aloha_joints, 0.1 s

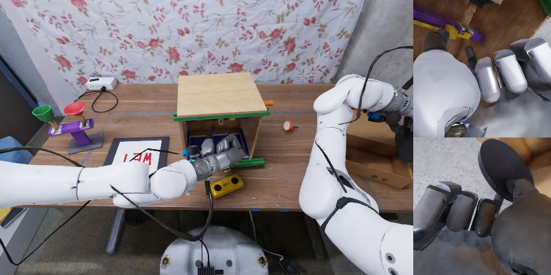R joints -28 9 25 -82 -157 -54 65, 455 -588 170, -22 -34 -91, 26 88 -39, 6, tips -51 -156 224, -52 -168 226, -20 -142 134, -1 -145 130, 17 -145 120. L joints 6 56 98 -131 159 -16 -22, 485 -16 166, 94 -8 34, 0 -97 -24, 35, tips -77 146 216, -78 192 217, -35 150 115, -16 152 116, 7 157 113. Camera 42 28 609, 68 1 -74, 0 -100 -1
[0.108, 0.984, 1.706, -2.293, 2.783, -0.281, -0.382, 0.36, -0.077, 0.146, 0.216, -0.078, 0.192, 0.217, -0.035, 0.150, 0.115, -0.016, 0.152, 0.116, 0.007, 0.157, 0.113, -0.494, 0.152, 0.445, -1.425, -2.747, -0.934, 1.131, 0.06, -0.051, -0.156, 0.224, -0.052, -0.168, 0.226, -0.020, -0.142, 0.134, -0.001, -0.145, 0.130, 0.017, -0.145, 0.120]

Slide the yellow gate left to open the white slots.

[0.099, 0.973, 1.699, -2.268, 2.770, -0.269, -0.368, 0.35, -0.077, 0.146, 0.216, -0.078, 0.192, 0.217, -0.035, 0.150, 0.115, -0.016, 0.152, 0.116, 0.007, 0.157, 0.113, -0.501, 0.146, 0.446, -1.396, -2.713, -0.969, 1.095, 0.00, -0.051, -0.156, 0.224, -0.052, -0.168, 0.226, -0.020, -0.142, 0.134, -0.001, -0.145, 0.130, 0.017, -0.145, 0.120]
